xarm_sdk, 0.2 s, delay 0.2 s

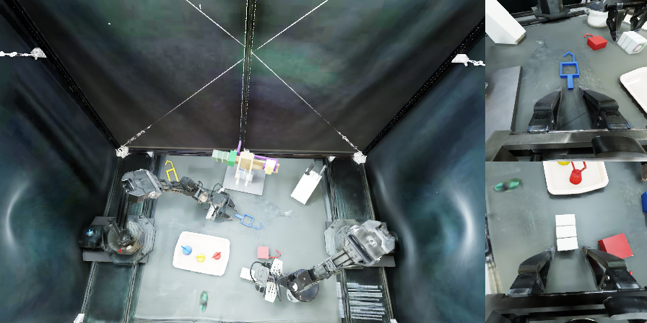R -139 -73 21, 17 62 -77, 96 -29 -1, 54. L 120 28 13, -35 -82 -46, -92 39 0, 34. Camera -205 21 1227, 44 -2 -90, 1 -100 3
right.set_servo_cartesian([-138.8, -73.1, 20.7, -178.9, -39.7, 72.4])
right.set_gripper_position(736)
left.set_servo_cartesian([120.3, 27.7, 12.5, -179.5, -62.5, -113.5])
left.set_gripper_position(470)

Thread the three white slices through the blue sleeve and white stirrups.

right.set_servo_cartesian([-140.9, -73.5, 20.9, -178.9, -39.7, 73.1])
right.set_gripper_position(652)
left.set_servo_cartesian([120.1, 27.8, 12.4, -179.7, -62.5, -113.4])
left.set_gripper_position(389)
